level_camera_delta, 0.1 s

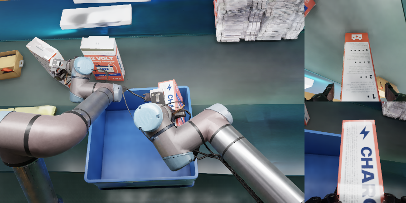R 2 853 386, 19 89 41, 97 -22 3, 61. L -532 995 731, -63 64 44, -58 -1 -82, 87. Camera 1160, -7 88 47, 100 8 0

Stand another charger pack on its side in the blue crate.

R504600500500500500463 L474527517501500499500
